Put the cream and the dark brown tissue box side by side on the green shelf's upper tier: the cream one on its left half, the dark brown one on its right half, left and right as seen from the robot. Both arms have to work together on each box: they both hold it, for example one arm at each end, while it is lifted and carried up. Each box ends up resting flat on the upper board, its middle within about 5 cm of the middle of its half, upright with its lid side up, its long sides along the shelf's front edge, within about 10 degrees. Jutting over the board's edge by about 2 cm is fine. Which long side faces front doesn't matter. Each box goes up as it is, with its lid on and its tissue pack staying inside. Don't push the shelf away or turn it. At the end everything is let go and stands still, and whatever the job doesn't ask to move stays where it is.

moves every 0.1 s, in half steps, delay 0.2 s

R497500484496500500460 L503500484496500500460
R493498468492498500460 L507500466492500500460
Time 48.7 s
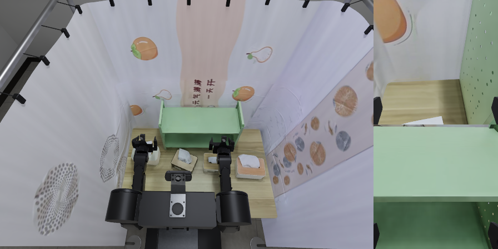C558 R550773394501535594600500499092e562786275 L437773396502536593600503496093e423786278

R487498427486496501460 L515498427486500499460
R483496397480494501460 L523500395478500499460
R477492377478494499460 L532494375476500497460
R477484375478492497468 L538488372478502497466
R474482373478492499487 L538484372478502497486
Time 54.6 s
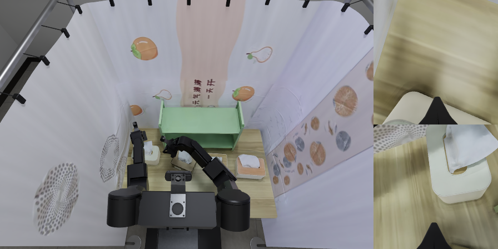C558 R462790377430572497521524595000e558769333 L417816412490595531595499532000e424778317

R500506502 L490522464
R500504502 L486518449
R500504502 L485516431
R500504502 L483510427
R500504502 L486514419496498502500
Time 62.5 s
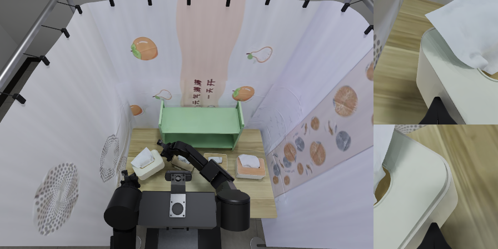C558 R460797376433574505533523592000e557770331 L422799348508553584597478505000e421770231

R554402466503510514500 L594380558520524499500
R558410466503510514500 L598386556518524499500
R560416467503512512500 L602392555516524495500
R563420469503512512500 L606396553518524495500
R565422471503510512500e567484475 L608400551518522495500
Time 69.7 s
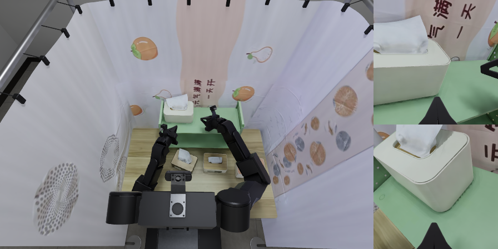C558 R520744406428538557569533565000e599753323 L486738394545514588588476459000e428783307

R507474430517498519500 L509514486
R506486460508500510500e502520458 L511512486
R501496484e495512484 L511510488
R498492502 L510510490
R494494502 L510510490
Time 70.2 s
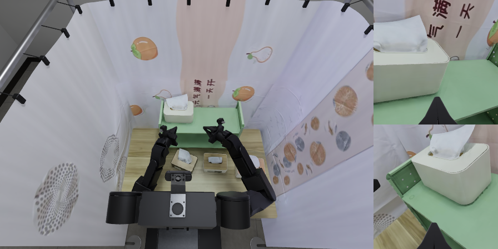C558 R523739394424523561565533569000e603759308 L485739393545513588588476459000e427783305

R494494502 L510510492
R494494502 L508508494
R494494502 L506504496
R496496502 L504504498
R498496502
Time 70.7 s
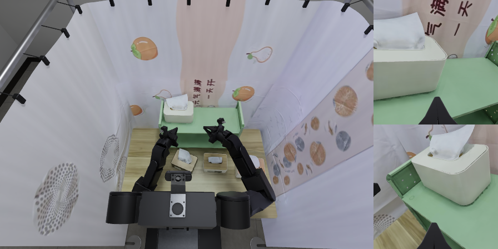C558 R522739394424522560564534569000e603759308 L486740393546514588587476458000e427783305

hold
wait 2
L500508502e500502494
L498530506500504506500e495502486
L491566512495506514500e485504471
L475610521489506522500e474504459
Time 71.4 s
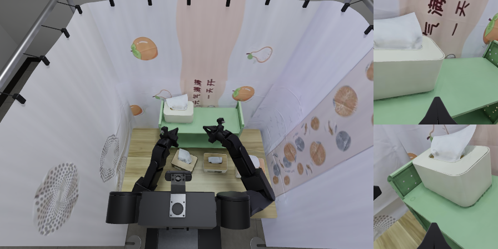C558 R522738394423522560564534569000e602759308 L489740391549513586586478454000e426784302

L463640518485510523500e466504448
L456656508481514523500e463502442
L446666496479516521500e461500438
L441662483479518515500e461496438
L433656469477516511500e465494440
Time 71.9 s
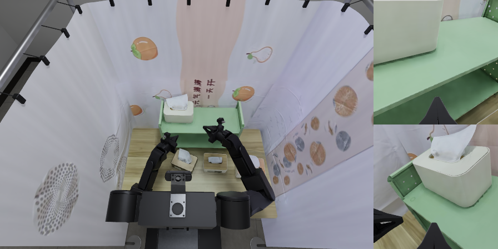C558 R522738394423522560564534569000e602759309 L485768390560527575580489440000e420784292

L432640461480514507500e466492444
L438616461482510503500e472492453
L447588470484506501500e479492467
L461554482490502502500e487496481
L474528497494498502500e492498492
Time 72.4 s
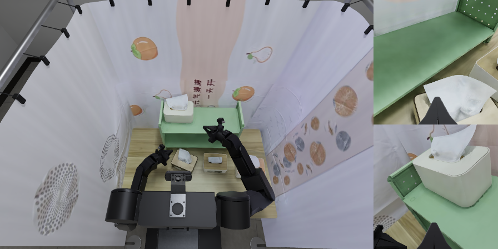C558 R522738394423522560564534569000e602759309 L475796379571538560569483429000e414783280

L482512503
L486508505
L486508507
L486508507
L486508507
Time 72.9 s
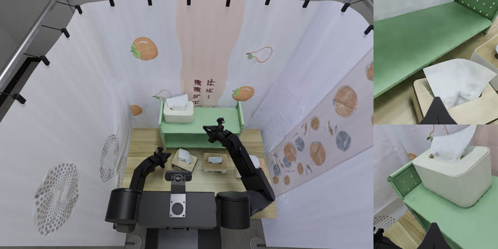C558 R522738394423522560564534569000e602759309 L474798378571539559568482429000e412783278

L488506505
L494502504
L496500504
hold
hold
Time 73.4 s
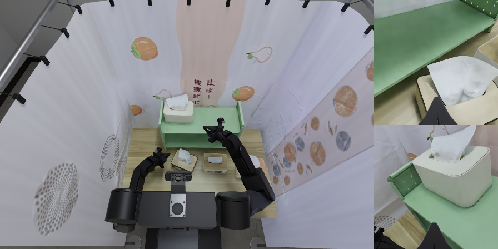C558 R522738394423522560564534569000e602760307 L472799379570540559570482430000e412783278

R498522490498506498500 L500504502
R499542482496514494500 L500508502
R490576458488520493500 L500514504
R481600441484524491500 L500518506
R473616427480526491500 L502524508
R473620423478530493500 L504524510
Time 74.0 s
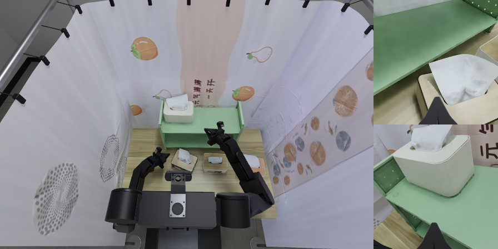C558 R524750392438530573578531554000e599764301 L471802379570540560570481431000e412783278

R471626421476532493500 L503524512
R469628421474532495500 L507524512
R471628423470532497500e414554412 L510528510
R475630427468534495500e408548414 L512528511
R479642437468534497500 L512528511
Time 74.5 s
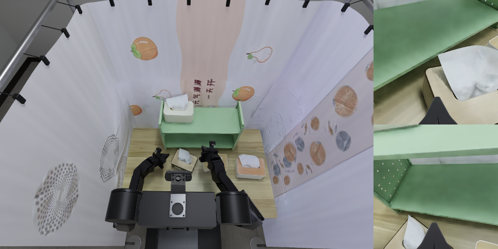C558 R521778377468547582593529520000e585777284 L470808381569540560571481432000e412783280

R482656443468528497500 L512528511
R494650460474520495500 L512524511
R495638472480512495500 L512522509
R499604480484506497500 L512514507
R501578482486504497500 L514508505
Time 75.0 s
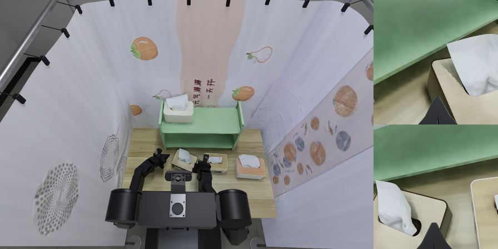C558 R517806369487560579596529494000e568784271 L470815383569540560571481432000e412783283

R507546484492502500500 L514502503
R505530484494500500500 L514498505
R507520484 L514496505
R507520484494502500500 L514496505
R507520484494502500500 L514496503
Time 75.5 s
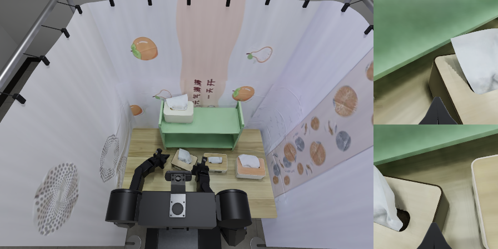C558 R517813369488562578596528492000e566784270 L470816383569540560571481432000e412783284

R507520484494500500500 L514496503
R505516488 L510496502
R504508494 L506498500
R502504498 L504498500
R502504498 L504498500
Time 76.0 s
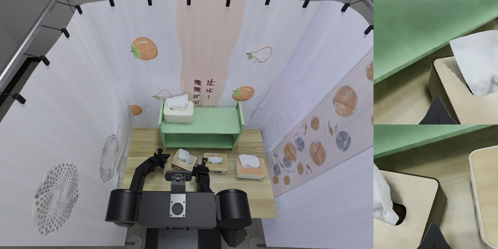C558 R517815367488563576596528492000e566784269 L471816384569540560570482431000e412783284

R502504498 L504498500
hold
L504498500
hold
hold
hold
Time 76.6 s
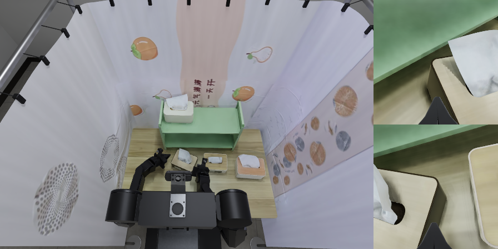C558 R517816367488564576595529491000e566784269 L471816384570540559570482431000e412783285

hold
R502512500 L502510508
R502522498 L503522514
R500544498 L508546510
R494560500 L510564502
R490562504 L514570491494500500500
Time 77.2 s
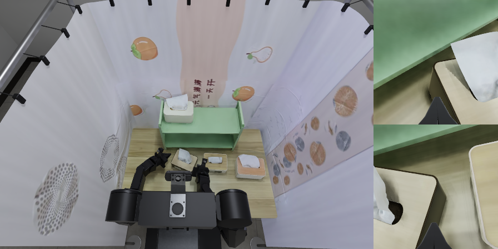C558 R517819367487563577595529492000e566784269 L472818386570538561570484430000e413783287

R482552507 L515562487494500500500
R467516513 L521532485
R463490520502500504500 L529512483496502498500
R453464528508496506500 L541498478496506496500
R445456526510492508500 L549498470496510494500
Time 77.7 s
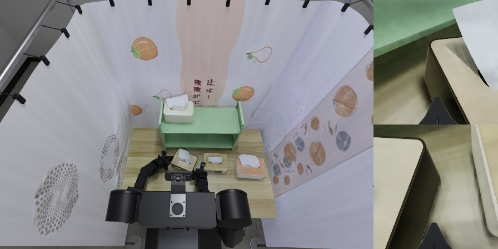C558 R515830366488566575595528490000e563785269 L477828385570539560569482430000e416783290

R455460522510492506500 L541494474498508494500
R457464520508494506500 L539496474498508494500
R455456522510494506500 L541484478500508492500
R455446524512494507500 L543474480500508492500
R455430514512494509500 L539458470500508492500
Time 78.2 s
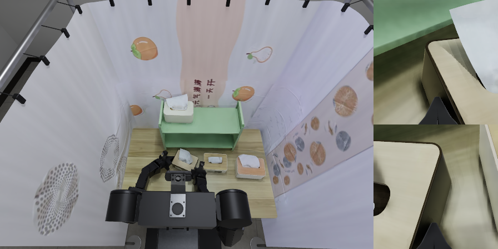C558 R514830366488566574595528490000e562785269 L478828385570540559569482430000e417784289

R456414504512494509500 L536448460502506492500
R456398492514492509500 L532436449502506490500
R457394484514490509500 L531432443500506492500
R456404494514492509500 L530440453502506492500
R456412504514492511500e482504495 L528446463504506492500
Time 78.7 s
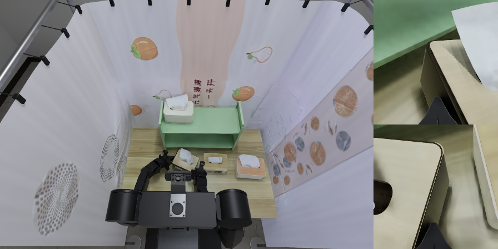C558 R514822362490567573596526489000e563785267 L479818380570541558569481430000e417784285

R456434510512492511500e480504501 L527470469502508492500
R457446512512494511500 L529484471500508492500
R457454514512494511500 L527496469498506494500
R457452516512496511500 L527496471498506494500
R459454514512496511500 L527496469498508494500
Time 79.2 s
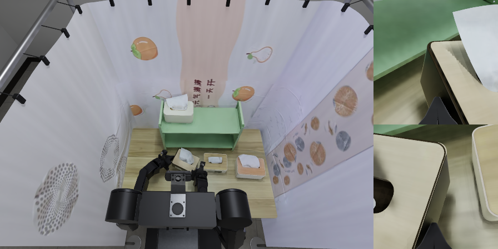C558 R514817361489567574596527490000e563784265 L479812380571539559569482429000e416784281

R457454514512496511500 L527498469498508494500
R459454514512494511500 L527498471498508494500
R457454516510494510500 L527498471498506494500
R459454516512494511500 L527498471498506494500
R459452518512496509500 L527498471498506494500
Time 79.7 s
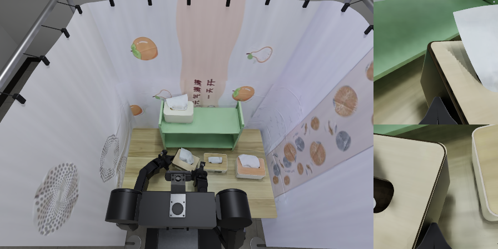C558 R514817360489567574596527490000e563784265 L479812380571539559569482429000e416784281

R459454516512496509500 L527498469498508494500
R459454516512494511500 L527498469498508494500
R459454516512494511500 L527498471498508494500
R459454516512494509500 L527498471498508494500
R467432517510492508500 L531484469498506494500
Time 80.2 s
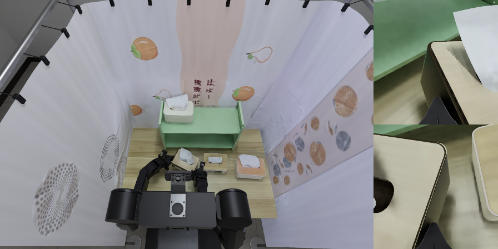C558 R514817361489566574596527490000e564784265 L479812380571539559569482430000e417784280

R473410517510488508500 L535470468498504496500
R489382526516486509500 L546440466500500494500
R501374530518484507500 L553420468500498490500
R512366539520482507500 L561402471505498488500
R518362541520480507500 L565396473504498490500
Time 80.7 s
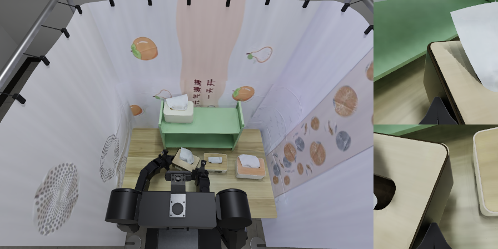C558 R516808359484570570596528495000e569782267 L481806378568542561572482433000e420785278

R526364541518480507500 L571396473504498490500
R528368539518480507500 L573398473504498490500
R532372539518480507500 L577406475504498492500
R534376538518480505500e558472547 L583410476504500492500
R536378538518480503500e556468547 L585412478504500492500e549504516
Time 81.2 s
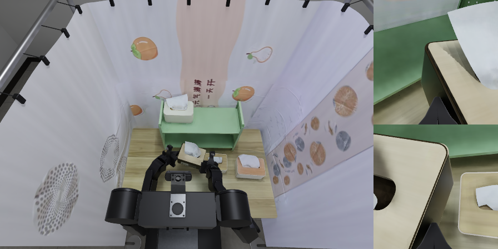C558 R528789365473569567595530509000e585776275 L490785378562541567578482440000e432787277

R534380538518480505500 L585412484504500492500e541502530
R532380535518480503500 L585410486506506496500
R531382533516482503500 L586402492506504494500
R525382531516482503500 L580396496506504492500e549496562
R523382531516482501500 L578396497506506492500e535492576
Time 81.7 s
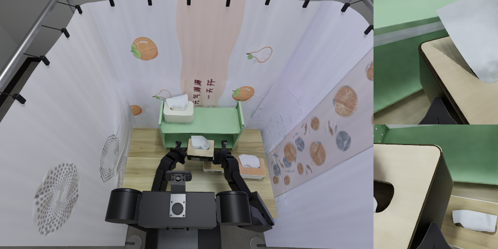C558 R542770372463568564593530521000e600766284 L502770378556543571582483446000e444787283

R514390543514484501500 L572404511508510498500
R510402554512488501500 L569414523506508496500
R501432576512490503500 L562436549504508494500e517476603
R492454590510490502500 L557466565502510496500e487472614
R476482593504492504500e490478586 L545498578504512504500
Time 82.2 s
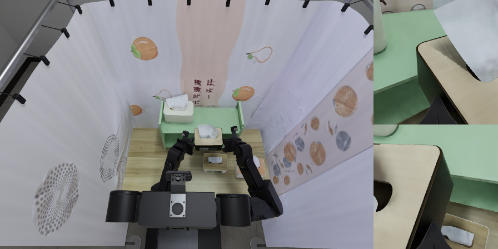C558 R552750385460565565591528529000e608757297 L511749386555538574584479449000e453784301

R462492594504492504500e480482587 L535518580498510502500
R454500590502488504500 L530526581494508502500e472466583
R448496594504488506500 L530524585496508502500e464458589
R442496580504488506500 L527522571502510508500
R445498564506488504500 L532526549498508504500
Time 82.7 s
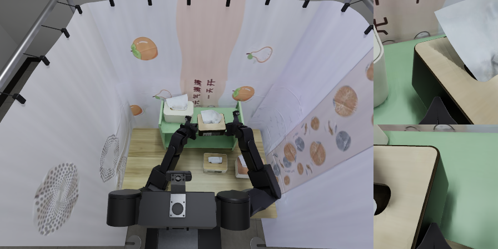C558 R554751409460564565592528528000e607752312 L514748409556536574583480447000e448778322

R447508532506488502500 L533538515496508500500
R441514511506488504500 L530544495496508498500e480494509
R440512497506488504500 L527542485496508498500e474496505
R440520491504488504500 L527548481496510506500
R454512494502490502500 L519526489496506502500
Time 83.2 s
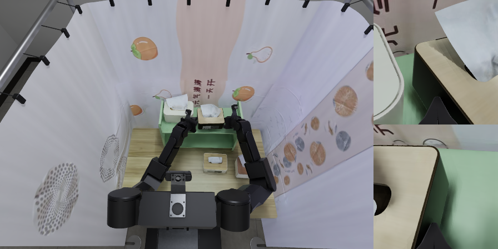C558 R555756418460564565592529528000e603752319 L514756418556537574583481447000e443773330

R470498499502494500500 L511512488496504502500
R488492503504498498500 L494508494496502502500e476492509
R504496506504500498500 L478506501498498502500e466492510
R503472488508500500500 L480506501
R501450472510500504500 L486502501
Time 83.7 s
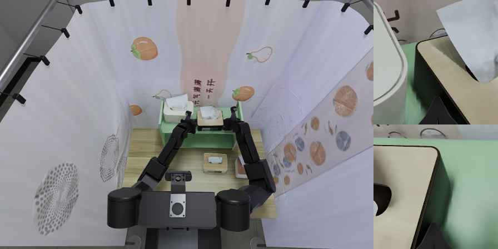C558 R554759417459564565591529529000e603753317 L514758418555540574583482448000e440773331

R496444462516498507500 L494500498
R494450462520498507500 L494500498
R489472473512498505500 L494500498e484494505
R491486486506496500500 L494500498e484494505
R492484498 L492500500
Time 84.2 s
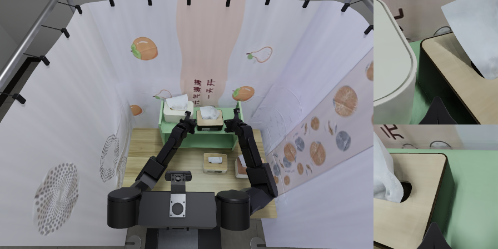C558 R555753411457557570590532530000e605754312 L513759418554540574584481449000e437772332

R494486498 L494496502
R496486498 L496496502
R496486498
R496488498
R498492500
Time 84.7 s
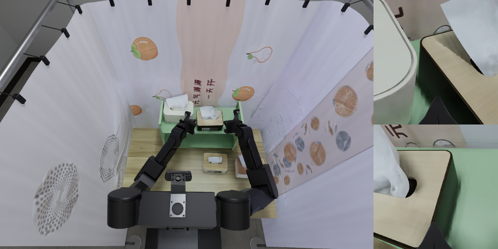C558 R554752411456556570590531531000e605755311 L512759418554540574584482448000e436772333

R498494502
R500496502
hold
hold
hold
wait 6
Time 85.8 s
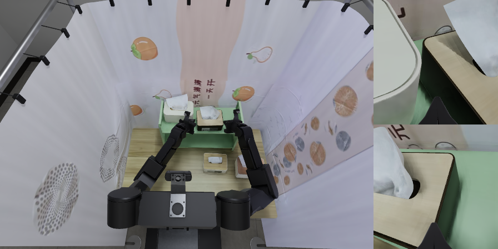C558 R554751411456556570590531532000e606755310 L512759418554540574584482448000e435771333

hold
R501494488506500502500 L504500504
R499486476512500507500 L508502510500496500500
R500490458517500513500 L512502511
R498502448519500515500 L520508507498496502500
R498506450519500517500 L538510502
R498502456521498517500 L556510498e529486519
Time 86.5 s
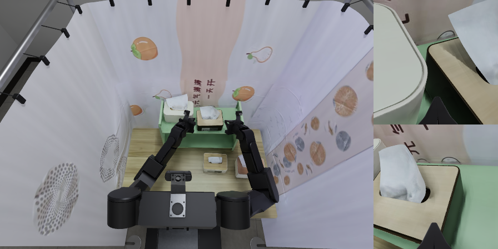C558 R554746405452539579587533537000e606757303 L512758420552539576585482451000e437770335

R499506466517500515500 L572508495e537482526
R499514472511500515500 L582510496498506502500
R493514480509498512500 L580512492
R495516484508500510500 L572512491
R497518482504500508500 L525506483500502502500e504494508
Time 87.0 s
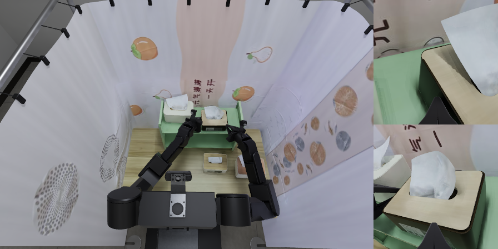C558 R555743400449521583584534543000e605761292 L525757420553539576585481451000e442768338

R497522476 L487496473502500500500e470502499
R497520472498500504540 L461474438510502496540
R493516470500500504540 L452454410516500491540
R495516474500500504540 L469458393517502489540
R495516478498500504540 L483464397515504489540
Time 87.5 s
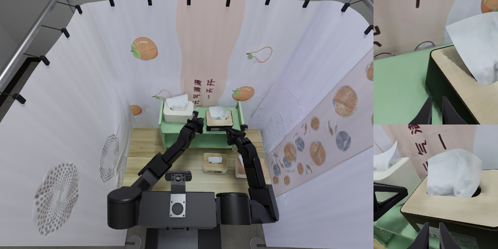C558 R555744395449516584583534544029e604763286 L520750412552532579585482451029e440769336

R497516484498500504540 L487466421512504491540
R497514486498500504540 L487474435508502492540
R496516490496500504526 L494494462504500498527
R494514492496500504512 L503506478500502500513
R494512494 L502514492
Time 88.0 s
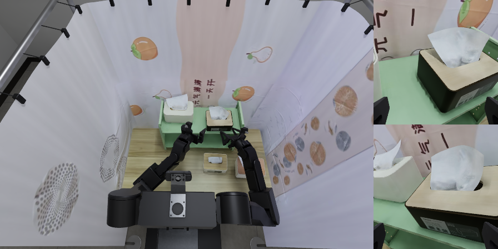C558 R555745393449515585583534544097e604763283 L516742396555520581583481448096e435775327

R494512494 L500514494
R496514494 L500514494
R496512496 L502514494
R500506498 L502510494
L502508496
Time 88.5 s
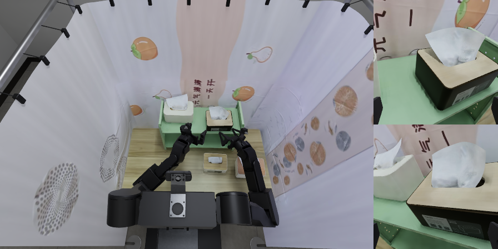C558 R554746392448515584582536544099e604764282 L516743395555520581583481448099e435776326

L502504498
hold
hold
hold
hold
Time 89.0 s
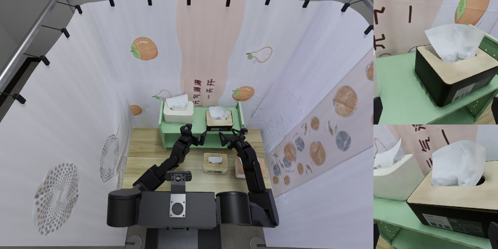C558 R554746392448515584582536544099e604764282 L517743395555521581583481448099e435776326

hold
hold
hold
hold
hold
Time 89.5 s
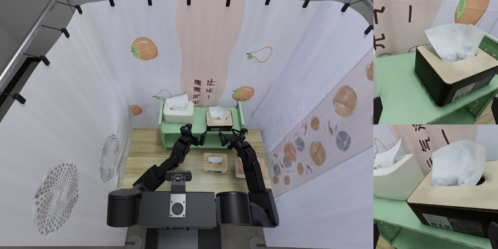C558 R554746392448515584582536544099e604764282 L517743395555521581583481448099e435776325

hold
hold
hold
hold
hold
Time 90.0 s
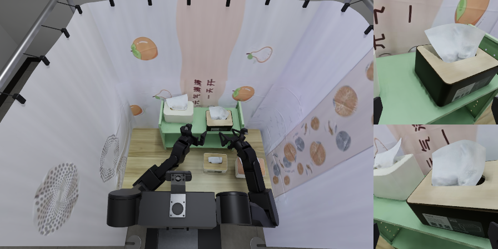C558 R554746392448515584582536544099e604764282 L517743395555521581583481448099e435776325

done
